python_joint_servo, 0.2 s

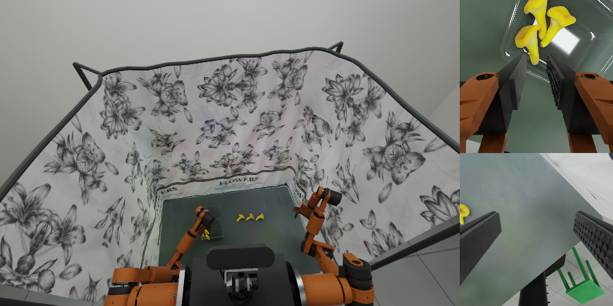R joints 132 -84 -72 -105 -14 147 16, 374 -400 220, -2 1 -100, -71 -71 0, 73. L joints -99 -103 133 -106 5 119 -76, 390 174 88, 3 0 -100, 56 -83 2, 22. Camera -83 17 1347, 67 -1 -74, -5 -100 -2
right.servo_j([2.302, -1.473, -1.259, -1.837, -0.243, 2.567, 0.284])
right.gripper.move(0.073)
left.servo_j([-1.730, -1.794, 2.318, -1.843, 0.083, 2.085, -1.328])
left.gripper.move(0.022)

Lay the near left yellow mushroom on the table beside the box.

left.servo_j([-1.708, -1.780, 2.313, -1.828, 0.089, 2.046, -1.332])
left.gripper.move(0.023)
